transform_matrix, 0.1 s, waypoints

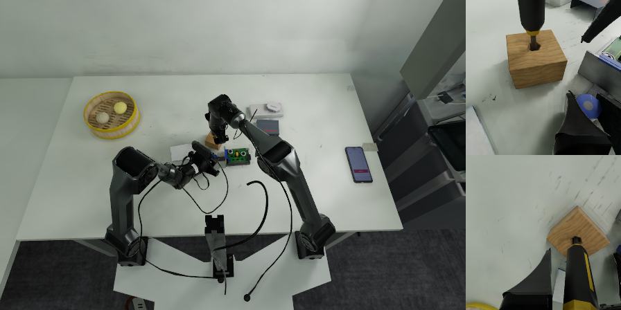R 418 19 88, 19 10 -98, -93 -31 -21, 79. L 344 29 20, 65 -56 -52, -65 -76 0, 24. Camera -189 -16 972, 49 -3 -87, -3 -100 1
right matrix: 0.328 -0.926 0.185 0.418 -0.944 -0.313 0.105 0.019 -0.039 -0.209 -0.977 0.088; gripper: 0.079
left matrix: 0.392 -0.654 0.647 0.344 -0.337 -0.756 -0.561 0.029 0.856 0.002 -0.517 0.020; gripper: 0.024

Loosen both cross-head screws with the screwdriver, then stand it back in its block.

right matrix: 0.328 -0.927 0.181 0.418 -0.944 -0.315 0.100 0.019 -0.036 -0.204 -0.978 0.088; gripper: 0.062
left matrix: 0.392 -0.653 0.648 0.344 -0.339 -0.757 -0.558 0.029 0.855 -0.001 -0.518 0.020; gripper: 0.000
